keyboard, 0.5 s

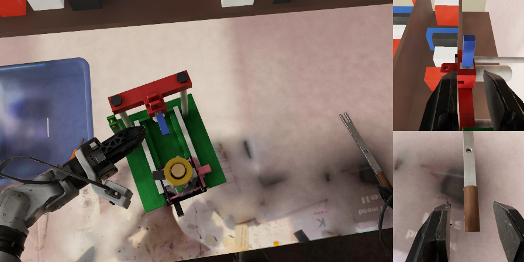R 385 863 135, -29 73 62, 91 1 42, 40. L -93 699 195, 83 0 56, 1 100 -1, 24. Camera 899, 0 96 27, 100 0 0

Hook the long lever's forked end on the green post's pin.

R> a2 f9 w6
